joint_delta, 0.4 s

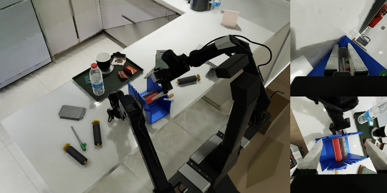R joints 43 119 -87 8 1 -39, 387 33 209, 51 53 -67, 86 -29 43, 98. L joints -20 148 -83 -27 -30 -97, 504 63 26, 45 -71 -55, 69 -11 71, 20. Camera -235 649 1148, 48 -45 -75, -69 -73 0

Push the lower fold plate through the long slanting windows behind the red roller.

R500500500500500500501 L529435565500474536499
